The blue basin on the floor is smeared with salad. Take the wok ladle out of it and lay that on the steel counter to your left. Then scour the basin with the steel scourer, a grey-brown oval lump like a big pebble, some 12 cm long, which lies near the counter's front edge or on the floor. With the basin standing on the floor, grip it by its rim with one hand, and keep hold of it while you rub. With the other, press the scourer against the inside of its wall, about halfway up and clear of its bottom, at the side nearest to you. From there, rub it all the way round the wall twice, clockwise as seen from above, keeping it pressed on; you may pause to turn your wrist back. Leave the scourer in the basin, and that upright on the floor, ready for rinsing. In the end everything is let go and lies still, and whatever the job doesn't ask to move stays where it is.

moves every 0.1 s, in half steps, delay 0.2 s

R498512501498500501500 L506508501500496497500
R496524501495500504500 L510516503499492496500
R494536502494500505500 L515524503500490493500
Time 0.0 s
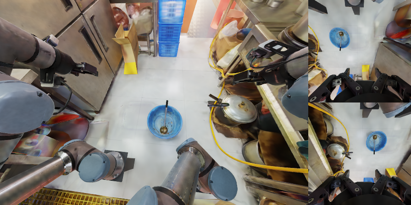C560 R590584318506588546401501510087 L418582335504588548400500508088

R496534501494500505500 L514522502501490494500
R494538502494500505500 L517528502500488493500
R494540502494500505500 L518530504500486493500
R494544502492500506500 L521536504498484491500
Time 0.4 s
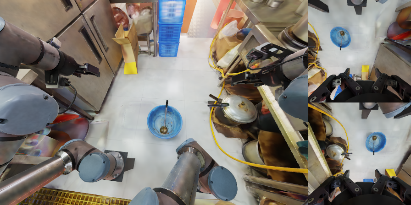C560 R589588318504590544401499510087 L420584335504588548400503504088

R494548502492500506500 L524538504500482490500
R492550503490500507500 L525540506500482490500
R494548502492500506500 L524538504500484490500
R492546503491500505500 L524538504500484490500
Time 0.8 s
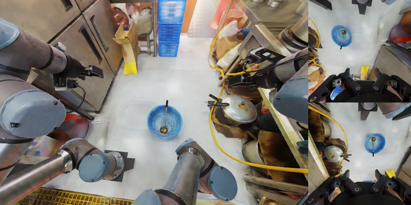C560 R589593318502591542401497510087 L422589336504588548400506497088

R494546502491500505500 L524538504500484490500
R494546502491500505500 L525540506500482490500
R494546502492500506500 L525540506499482488500
R493546500492500506500 L525542506499482488500
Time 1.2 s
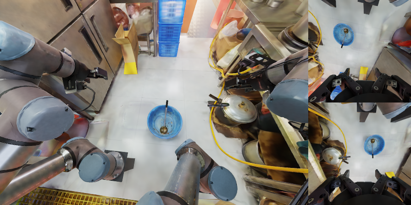C560 R588598318500592538401496510087 L425593336505587548401510490088

R491546502492500506500 L526542505499482488500
R494538502494500505500 L521534504498484491500
R494538502492500506500 L521534504498484491500
R494540502492500506500 L521536504498484491500
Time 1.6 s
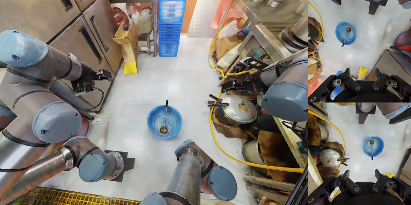C560 R587603319498594535401494511087 L428598337505587548403515483088

R494542502492500506500 L524538504500484490500
R494544502492500506500 L525540506500482490500
R493546500492500506500 L525542506500482490500
R491546502492500506500 L526542505500482490500
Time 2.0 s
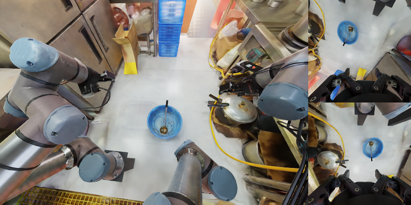C560 R587608319496594533401492511087 L431602338505588548405519476088

R494538502494500505500 L521534504500484493500
R494538502492500503500 L521534504498484491500
R494540502492500503500 L522536506498484491500
R494542502491500505500 L524538504500484490500
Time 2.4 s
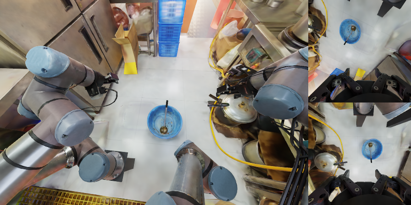C560 R586613319494595530401490511087 L433607338505587548407522469088

R493544500492500506500 L525542506500482490500
R493546500492500506500 L525542506500482490500
R491546502492500506500 L526542505499482488500
R494538502494500505500 L521534504498486491500
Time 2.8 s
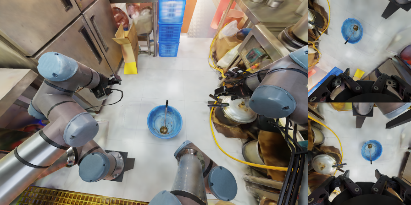C560 R585618319492596527401488511087 L436612339505587548411526463088

R494538502494500505500 L521534504498486491500
R494540502494500505500 L521536504498484491500
R494542502492500506500 L524538504500484490500
R493544500492500506500 L525540506500482490500
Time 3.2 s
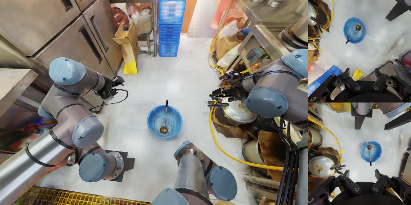C560 R584622319490597524402487512087 L439616339505587548414529457088

R493546500492500506500 L526542505500482490500
R491546502492500506500 L526542505500482490500
R494538502494500505500 L521536504498484491500
R494538502492500503500 L521536504498484491500
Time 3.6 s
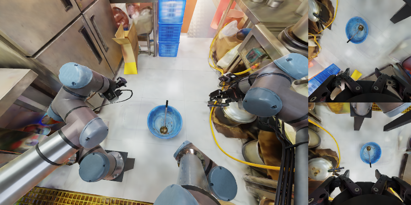C560 R584628320487597521402485512087 L442621340506587549419533451088

R494538502491500505500 L521536504498484491500
R493542500491500505500 L522538506500484490500
R493544500492500506500 L525540506500482490500
R493546500492500506500 L525542506500482490500
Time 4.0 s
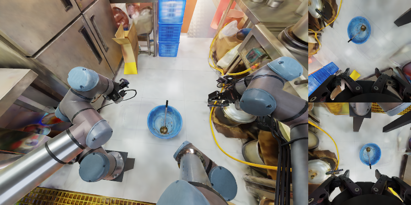C560 R583632320486597518402483513087 L444625340506587548424535445088

R491546502492500506500 L526542505500482490500
R494538502494500505500 L521534504498484491500
R494538502494500505500 L521534504498484491500
R494538502494500505500 L521536504498484491500
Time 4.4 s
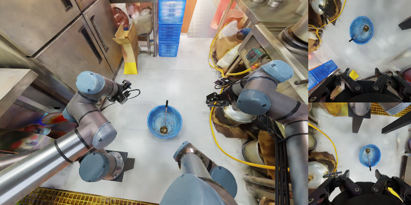C560 R582637320483597515403481513087 L447630341506587549430538440088

R493542500492500506500 L524538504500484490500
R493544500492500506500 L524540504500482490500
R493546500492500506500 L525542503500482490500
R493546500491500505500 L526542505499482488500
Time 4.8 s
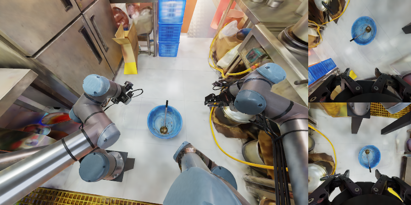C560 R581642320481597512403480514087 L450634342506587549436540435088

R493538500492500503500 L521536504498486491500
R493538500492498503500 L521536504498486491500
R493538500492498506500 L521536504498484491500
R493540500492500506500 L522540503500484490500
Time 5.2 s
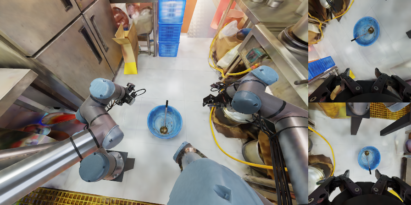C560 R581647320479597509403478515087 L452639342506587549442543431088

R494544502492500506500 L524542504500482490500
R492544503492500506500 L525542503500482490500
R492546503492500506500 L525542503500482490500
R493538500494500505500 L521536504498484491500
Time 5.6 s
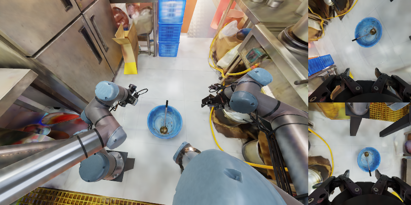C560 R580651321477597506404477515087 L455644343506587549449545427088

R493538500494500505500 L521536504498484491500
R493538500494500505500 L521536504498484491500
R493542500492500506500 L524540504500484490500
R491544502492500506500 L524542504500484490500
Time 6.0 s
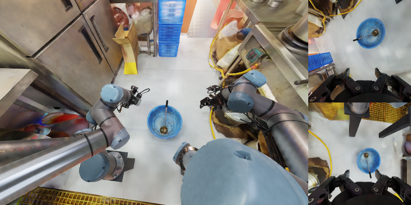C560 R579656321475597503404475516087 L458648343506587549456546423088

R491544502492500506500 L525542503500482490500
R491546502492500506500 L525542503499482488500
R493538500494500505500 L521536504498484491500
R493538500492500503500 L521536504498484491500
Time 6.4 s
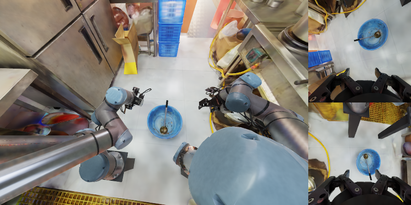C560 R578661321473596500405473516087 L461653344506587549463548420088

R493538500491500505500 L521538504498484491500
R493540500491500505500 L522540503500484490500
R493544500492500506500 L524542504500484490500
R494544502492500506500 L525542503500482490500
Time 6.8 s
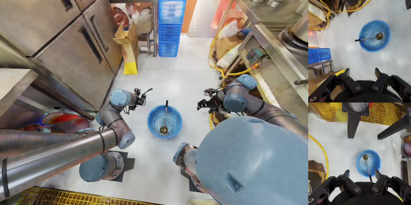C560 R578666321471596497406472517087 L463658344506587549471548418088

R492544503492500506500 L525544503499482488500
R494538502494500505500 L522538503498484491500
R492538503494500505500 L521538504498484491500
R494538502494500505500 L521538504498484491500
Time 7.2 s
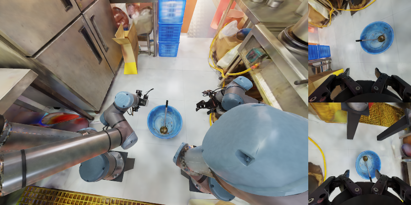C560 R577671321469595494406470518087 L466663345506587549479549416088

R492540503492500506500 L522540503500484490500
R492542503492500506500 L522542503500484490500
R492542503492500506500 L525542503500482490500
R492542503492500506500 L525542503500482490500
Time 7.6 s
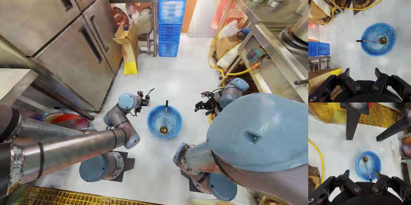C560 R576675321467594491407469519087 L469667345506587549487550414088

R494538502494500505500 L522538503498484491500
R494538502494500505500 L521538504498484491500
R494538502494500505500 L521538504498484491500
R495540504494500505500 L522540503500484490500
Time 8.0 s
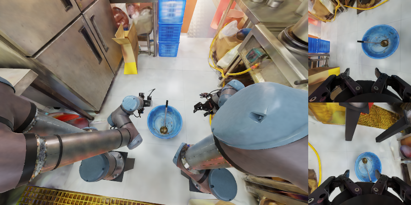C560 R575680322465593488408467520087 L471672345506587549495550413088

R494540505494500505500 L524542504499484488500
R494542505492500506500 L525542503499482488500
R492542503492500506500 L525544503499482488500
R494538502494500505500 L522538503500484490500
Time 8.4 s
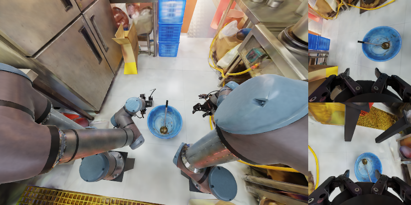C560 R575685322463592486408466521087 L474677346507587549503549413088

R494538502494500505500 L522538503500484490500
R494538502494500505500 L522538503500484490500
R494540505492500503500 L524540504500484490500
R494540505491500505500 L524542504500484490500
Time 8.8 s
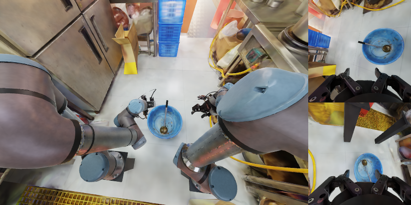C560 R574690322461590483409465522087 L476682346507587549511549413088

R494542505491500505500 L525542503500484490500
R494542502492500506500 L525544503498482491500
R494538502494500505500 L522538503498484491500
R494538502494500505500 L522540503498484491500
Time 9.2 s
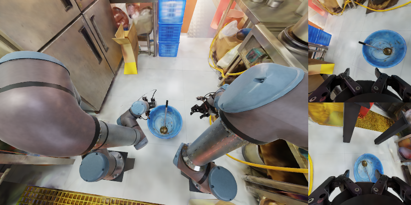C560 R573694322459589480410464523087 L479687346507586550519548414088

R492538503494500505500 L524540504500484490500
R492540503494500505500 L524540504500484490500
R492542503492500506500 L525542503499484488500
R492542503492500506500 L525542503499482488500
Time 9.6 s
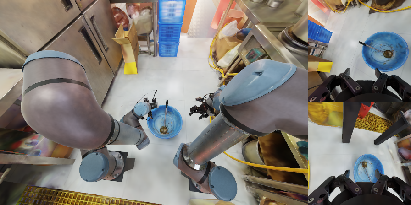C560 R572699322457587477411463524087 L482692347507586550527546416088

R494542502492500506500 L525544503499482488500
R495538504494500505500 L522540503498484491500
R495538504494500505500 L522540503498484491500
R495538504494500505500 L522540503498484491500
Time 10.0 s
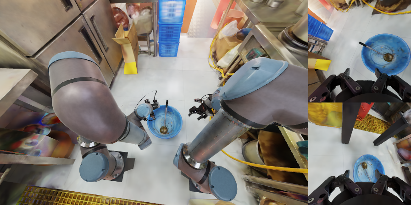C560 R572704323455586474411461525087 L485697347507586550535545417088

R492540503494500505500 L524542504500484490500
R492542503492500506500 L525542503500484490500
R492542503492500506500 L525544503500484490500
R492542503492500506500 L525544503499484488500
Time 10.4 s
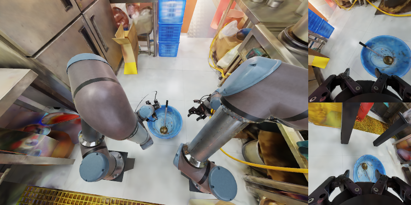C560 R571708323453584472412460527087 L487702348507586550542543420088

R494540502494500505500 L522540503500484490500
R494540502494500505500 L522540503500484490500
R494540502492500503500 L522542503498484491500
R492540503492500503500 L522542503498484491500
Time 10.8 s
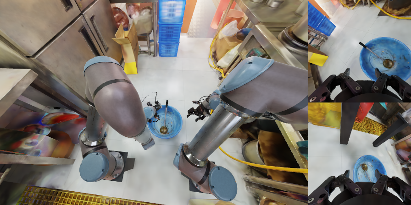C560 R570713323452582470413459528087 L490707348507586550549541423088

R492540503491500505500 L524544502497482490500
R492542503492500506500 L524544502499482488500
R494542502492500506500 L525544503499482488500
R494540502492500506500 L522542503500484490500
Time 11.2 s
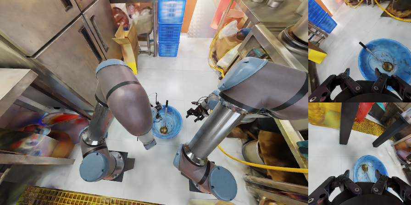C560 R570718323450580467414459529087 L492712348507586550556538426088

R494540502494500505500 L522542503500484490500
R494540502494500505500 L522542503500484490500
R492540503494500505500 L524542502500484490500
R492540503492500506500 L524544502498484491500
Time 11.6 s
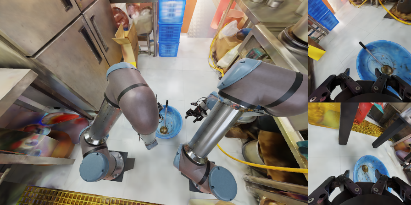C560 R569723324448578465415457530087 L495717348508586550562535430088

R492540503492500506500 L524544502497484490500
R491542502492500506500 L525544503497484490500
R493540500492500506500 L522542503498484491500
R493540500492500506500 L522542503500484490500
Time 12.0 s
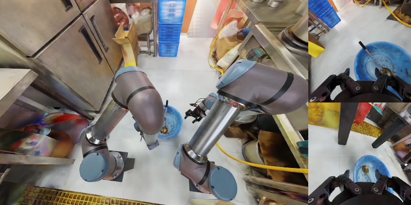C560 R568727324447576462416456532087 L498722349508586550568532434088

R493540500492500506500 L522542503500484490500
R492540503494500505500 L522544503500484490500
R492540503494500505500 L524544502499482488500
R492542503494500505500 L524544502499482488500
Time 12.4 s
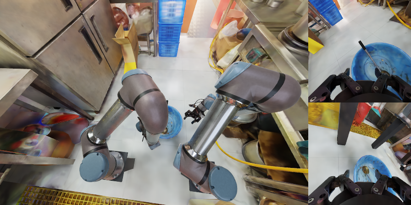C560 R568732324445573460417455533087 L500727349508586550574529439088

R491542502491500505500 L524544502499482488500
R493540500491500505500 L522542503498484491500
R493540500491500505500 L522542503498484491500
R493540500492500506500 L522542503498484491500
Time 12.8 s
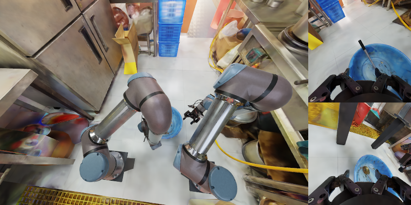C560 R567737324444571458418455534087 L503732349508586550580525445087

R494540502492500506500 L524544502500484490500
R492540503492500506500 L524544502500484490500
R492542503492500506500 L524544502500484490500
R491542502494500505500 L524544502499482488500
